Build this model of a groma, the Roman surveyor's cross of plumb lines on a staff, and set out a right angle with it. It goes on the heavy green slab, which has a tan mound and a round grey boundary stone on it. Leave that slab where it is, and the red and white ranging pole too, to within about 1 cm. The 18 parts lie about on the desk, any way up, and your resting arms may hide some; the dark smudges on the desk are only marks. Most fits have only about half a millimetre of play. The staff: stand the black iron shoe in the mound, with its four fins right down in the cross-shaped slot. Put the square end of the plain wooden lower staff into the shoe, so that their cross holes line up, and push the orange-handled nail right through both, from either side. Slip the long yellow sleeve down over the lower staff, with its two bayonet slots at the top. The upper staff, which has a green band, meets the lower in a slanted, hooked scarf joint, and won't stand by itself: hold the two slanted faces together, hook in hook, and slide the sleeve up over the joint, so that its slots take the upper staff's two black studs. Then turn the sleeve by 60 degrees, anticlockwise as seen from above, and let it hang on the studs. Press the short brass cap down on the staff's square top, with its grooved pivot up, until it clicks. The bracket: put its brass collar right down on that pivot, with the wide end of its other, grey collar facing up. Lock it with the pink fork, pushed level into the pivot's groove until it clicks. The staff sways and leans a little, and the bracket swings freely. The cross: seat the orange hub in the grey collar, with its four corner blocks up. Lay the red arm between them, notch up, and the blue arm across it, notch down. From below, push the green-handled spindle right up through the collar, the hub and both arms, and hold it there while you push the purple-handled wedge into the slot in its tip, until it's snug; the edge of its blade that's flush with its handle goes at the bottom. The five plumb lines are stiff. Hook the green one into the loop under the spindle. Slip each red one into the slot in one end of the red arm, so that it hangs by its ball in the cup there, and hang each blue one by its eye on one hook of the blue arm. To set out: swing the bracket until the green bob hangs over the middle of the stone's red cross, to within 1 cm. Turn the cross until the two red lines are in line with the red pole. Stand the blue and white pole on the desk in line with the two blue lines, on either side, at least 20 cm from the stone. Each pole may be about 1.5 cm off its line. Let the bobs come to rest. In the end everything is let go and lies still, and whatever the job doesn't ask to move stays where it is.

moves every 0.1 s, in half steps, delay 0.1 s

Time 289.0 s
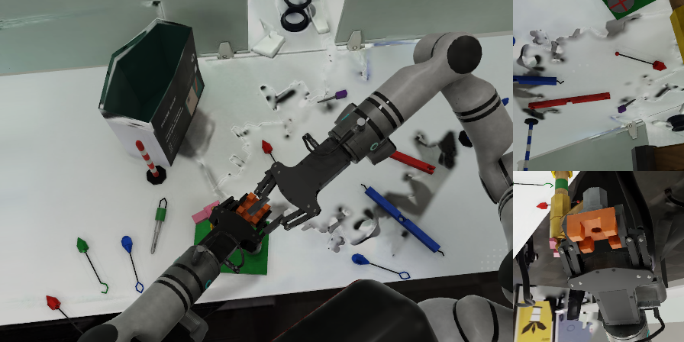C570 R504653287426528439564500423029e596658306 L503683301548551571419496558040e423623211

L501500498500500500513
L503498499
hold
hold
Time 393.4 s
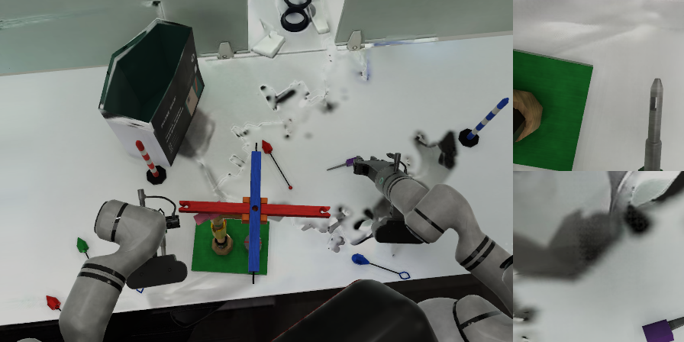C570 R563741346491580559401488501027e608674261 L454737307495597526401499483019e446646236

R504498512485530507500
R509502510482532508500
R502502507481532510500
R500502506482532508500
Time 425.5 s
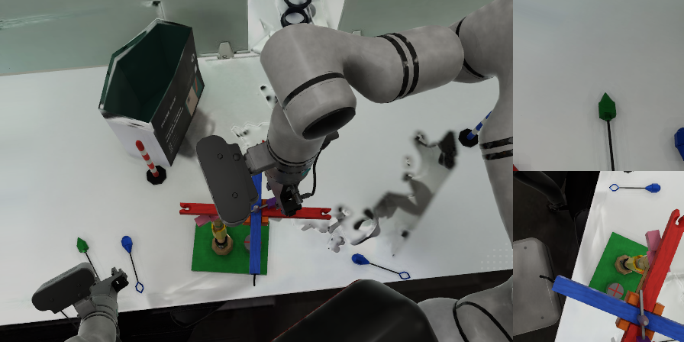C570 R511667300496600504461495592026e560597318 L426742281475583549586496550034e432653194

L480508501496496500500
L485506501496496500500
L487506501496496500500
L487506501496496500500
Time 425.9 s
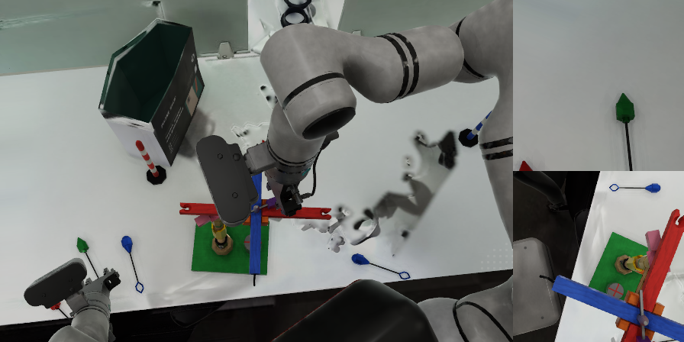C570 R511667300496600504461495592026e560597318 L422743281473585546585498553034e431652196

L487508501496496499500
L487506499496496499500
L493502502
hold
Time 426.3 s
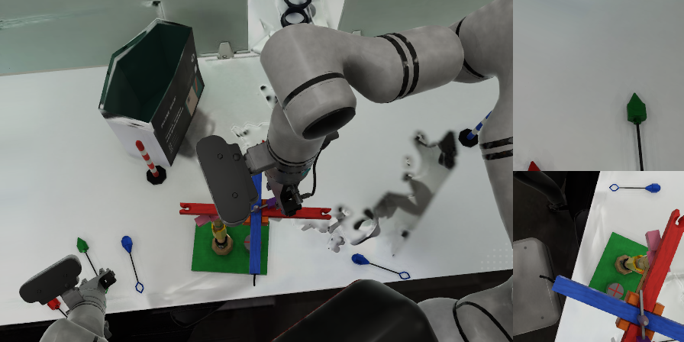C570 R511667300496600504461495592026e560597318 L420745281473586542583499556034e431651199

hold
hold
L484502526
L468504550
L470498563
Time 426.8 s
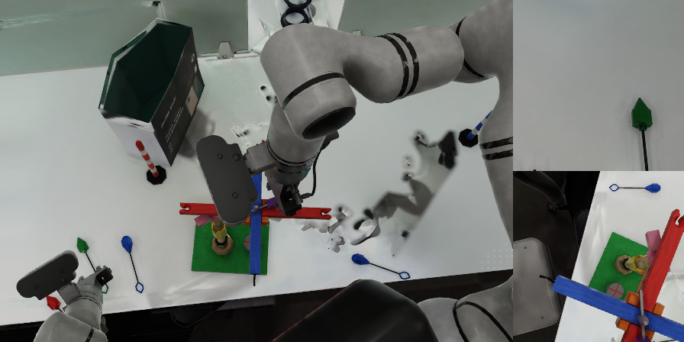C570 R511667300496600504461495592026e560597318 L418745282472587541583500556034e431651201

L484498547501502498500
L488506538
L484516530
L489516528
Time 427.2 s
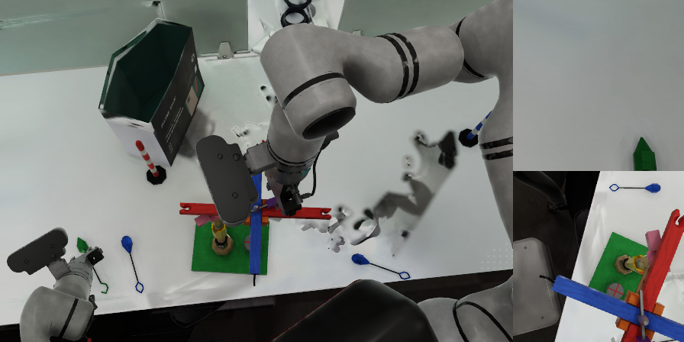C570 R511667300496600504461495592026e560597318 L411746292473587542583500555034e432649211

L495512524
L497510520
L494508515
L498504510
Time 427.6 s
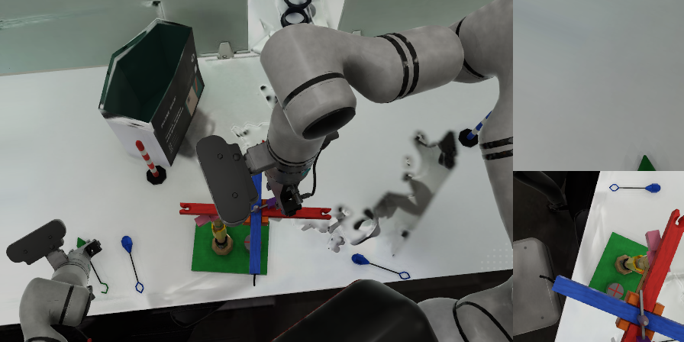C570 R511667300496600504461495592026e560597318 L409749297473587542583500555034e435650216

L500506506500500500494
L498512506500502500494
L497514507500500500495
L499512508
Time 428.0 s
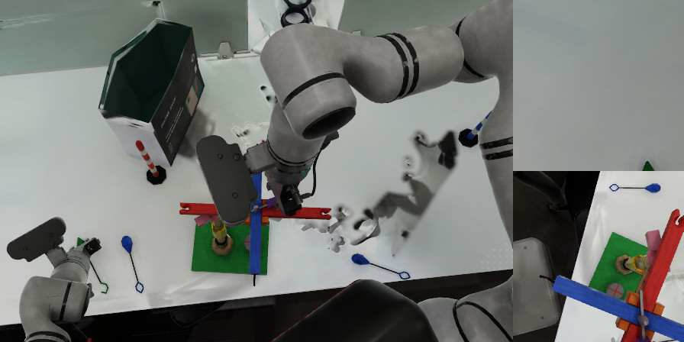C570 R511667300496600504461495592026e560597318 L408751298473587542583500555029e436651219

L503506508500502500471
L503502503500500500472
L502500501500500500482
L500500500500500500482
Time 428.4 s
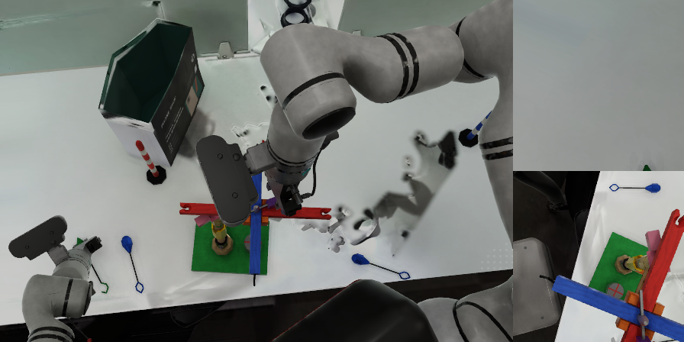C570 R511667300496600504461495592026e560597318 L408752299473587542583500555019e437652220

L500500500500500500482
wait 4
L501470498
L503440499
L490436498502500501490
R492494527509504510500 L504442491510494491490
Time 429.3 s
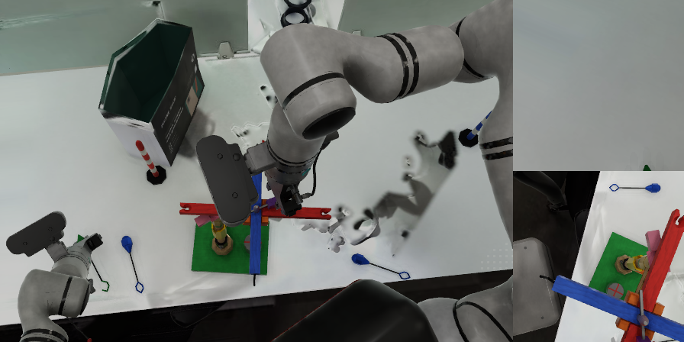C570 R511667300496600504461495592026e561596318 L410745299474587542584499555019e434648217

R485488552518508520500 L525442484515488482490
R489490545513508516500 L515460482509492486490
R494496549512506519500 L518476481513492483490
R493500564515506527500 L539480481520486476490
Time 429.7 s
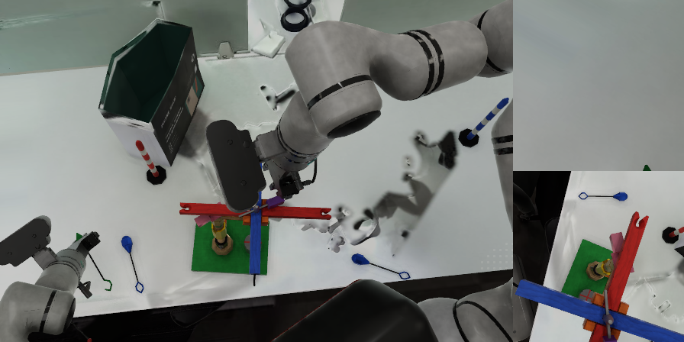C570 R508665308485598513466482592026e568596320 L415735297481585549580485559019e429645208

R502512574514504531500 L545482477521484474490
R509522572511500534500 L543482478519486473490
R512518547506502519500 L523490485511492483490
R517524541505502521500 L525490486510490480490
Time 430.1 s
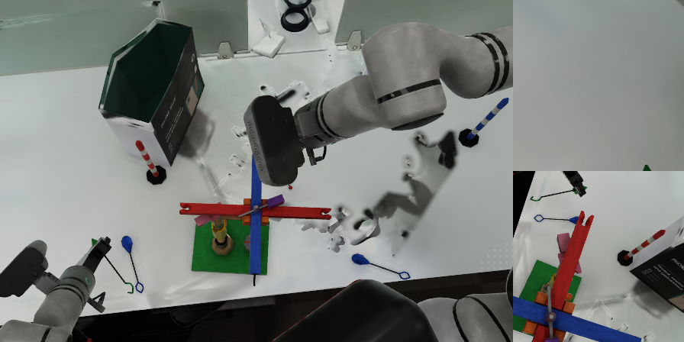C570 R508668321465591522473468591026e587601321 L425731294491581558569462562019e428647196

R511532545507496533500 L541480488515486472490
R532550551505498532500 L548482482513486466490
R529550541504498534500 L543484482511486466490
R528556528502500533500 L543482488509486465490
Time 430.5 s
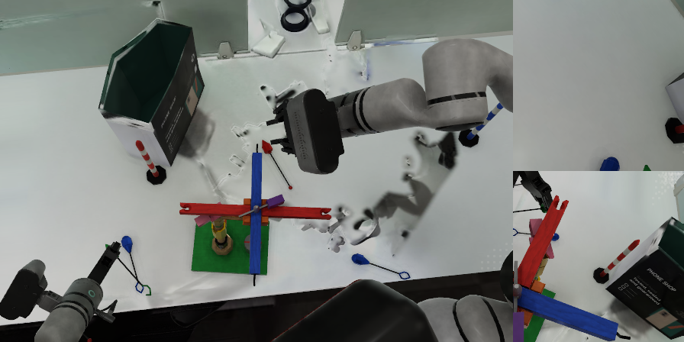C570 R510673329447581524477458588026e606609318 L433728292501577564556446563019e429647189

R525560518504500534500 L544484487505488464490
R519560505505500536500 L543484488503488463490
R515562495504500536500 L543486488502486462490
R510564491506502534500 L543488488501486464490
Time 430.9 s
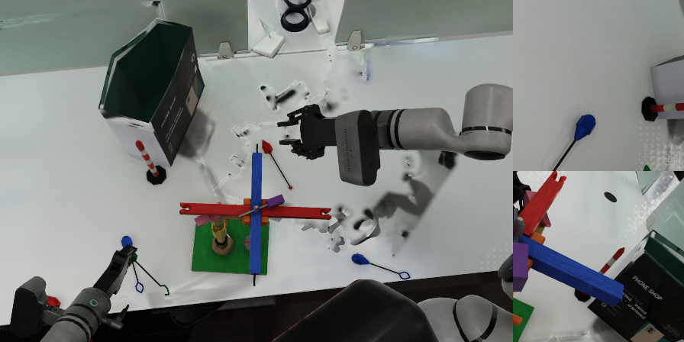C570 R514683334428563527486448584026e625625303 L443725289515571568533431564019e429646184

R505560487510504536500 L542488490499486463490
R497560480510502536500 L546492492497486463490
R493558480512502535500 L544492491497486463490
R486556480518500532500 L540496490495486462490
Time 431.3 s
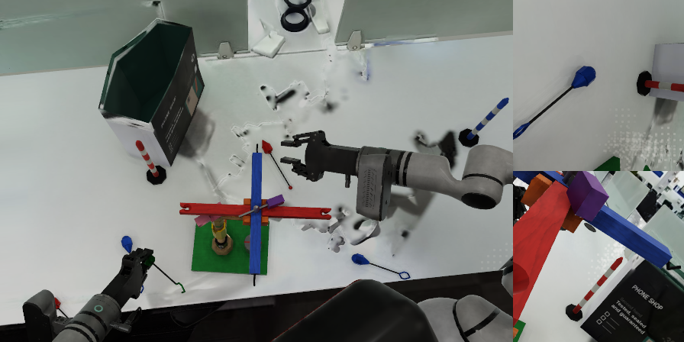C570 R515699331413539532501439579026e630642289 L453722287528565570504426567019e431649180

R480554475520498533500 L540496492493486463490
R475554471520498533500 L541496492492486465490
R472554468520498533500e417608464 L539498493492484465490
R477528476509498521500e444568472 L523500496495490479490
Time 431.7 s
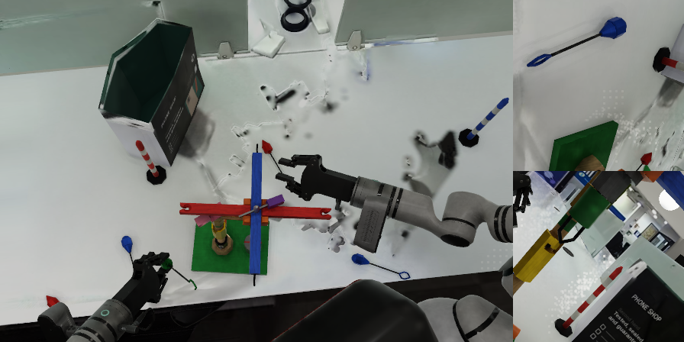C570 R513712328408514535516430569026e621657287 L462721286538560570478432570019e434653178

R483502483501498509500 L523502496494490481490
R494492498 L532502495492486471490
L541502494491484467490e526526488
L540504496489480466490e526526488
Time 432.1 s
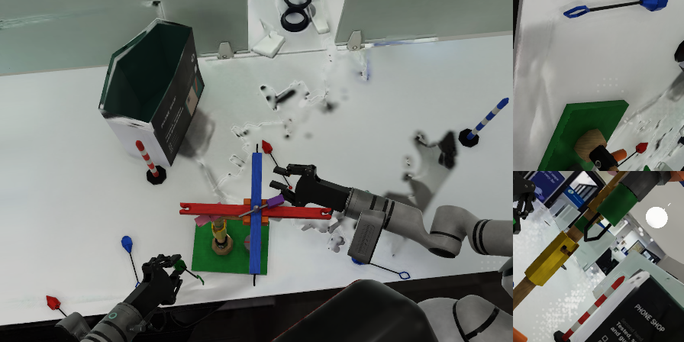C570 R511714325407508535520429568026e615664284 L468721285542556571459442570019e437656177

L539506498491480469490
L541506499491480469490
L540508500490478470490
L541508505489478472490
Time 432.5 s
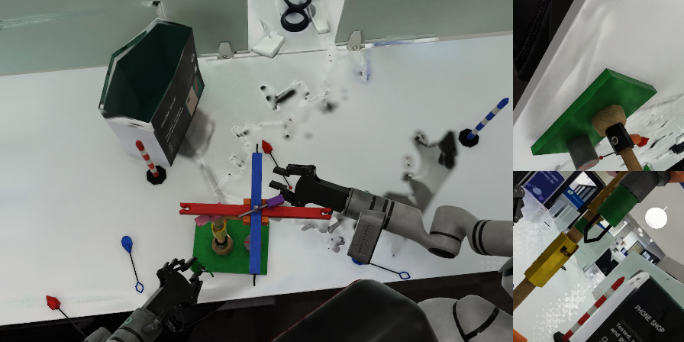C570 R511714325407507535520429568026e615664284 L476723284544552573436460566019e442660175

L541510509491476473490
L540512513490474475490
L542514520490472477490
L541512528493472480490
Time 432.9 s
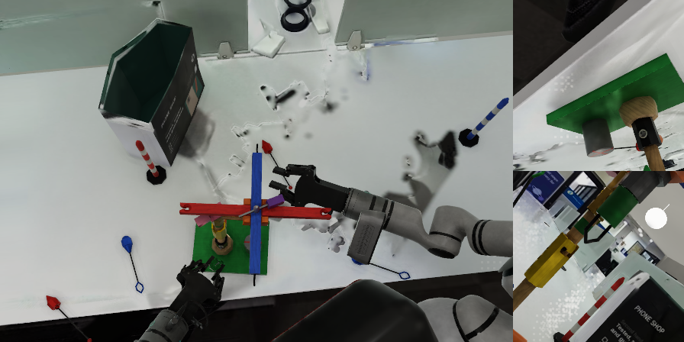C570 R511714325407507535520429568026e615664284 L485726286540550577418482554019e443662177

L538508540497474486490e441468615
L529504543498476493490e465484609
L512504541496478494490
L522504532497482492490
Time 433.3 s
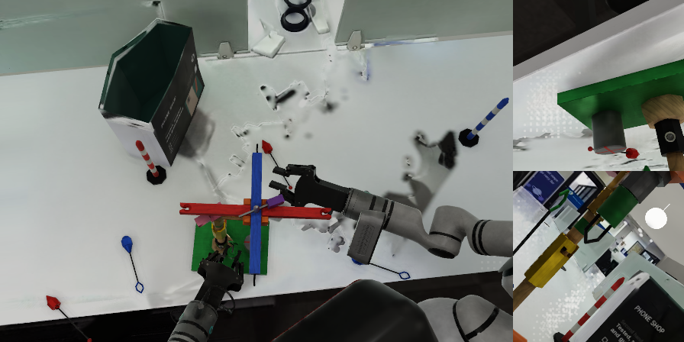C570 R511714325407507535520429568026e615664284 L492729293530550582408493538019e437660192

L523504524498486493490e527528513
L516502519498490495490e529528498
L510506514498490495490
L508504514498492495490
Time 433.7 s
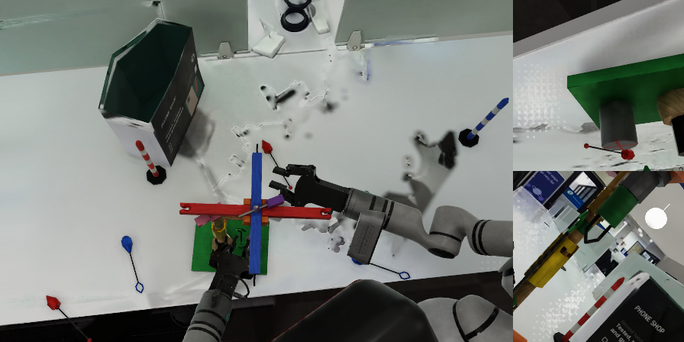C570 R511714325407507535520429568026e615664284 L496729297525550583405496531019e441664196

L508504512499492497490
L506504513499492497490e522518498
L511504511499494497490e524520494
L503504508499494497490
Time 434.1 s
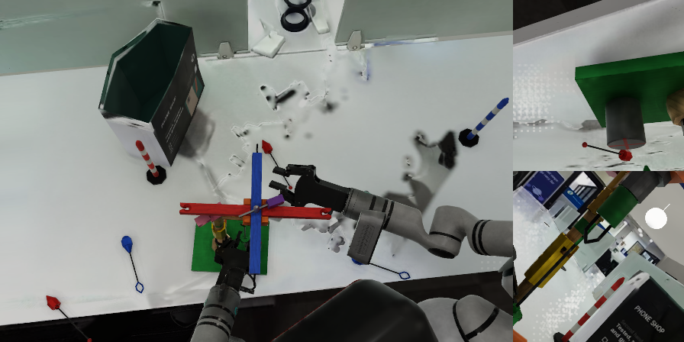C570 R511714325407507535520429568026e615664284 L498730300521550584403499525019e445667197

L501502503
L495500502
hold
hold
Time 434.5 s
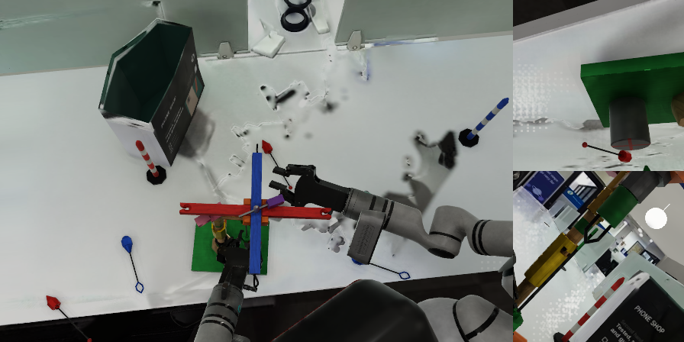C570 R511714325407507535520429568026e615664284 L498731300520551584403500523019e447668197

hold
L501500503
L507500503503500499490
L513500499e519514484
L515500495
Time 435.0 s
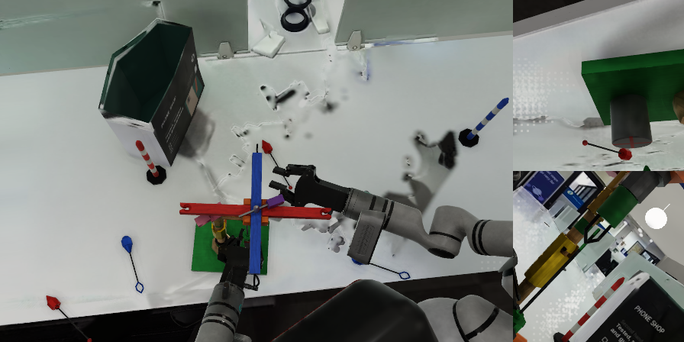C570 R511714325407507535520429568026e615664284 L499730301520550584403499524019e448669197

L512500496
L509504499
L508512497
L505516498e524514481
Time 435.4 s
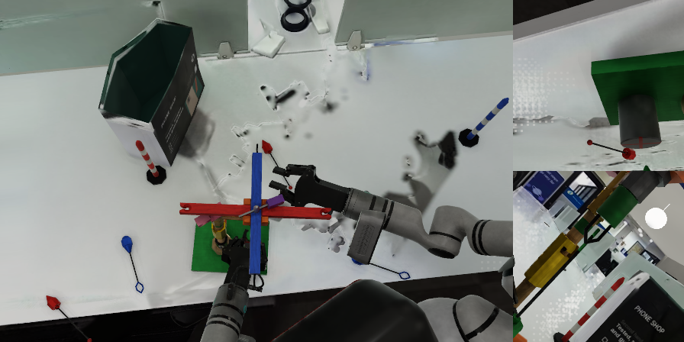C570 R511714325407507535520429568026e615664284 L501731301520549585403500523019e450671195

L503516499e524514481
L501510498
L501506496
L499506497
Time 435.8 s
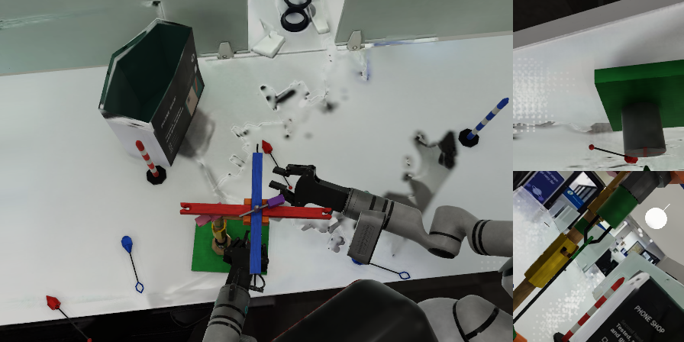C570 R511714325407507535520429568026e615664284 L501733301520549585403500523019e453673193

L499506497
L499506497
L499506497
L499506497
L499504497
L499504497
L499504497
L499504497
L499504497
L499504497
L499504497
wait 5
L499502497499500502516
L499502497499500502516
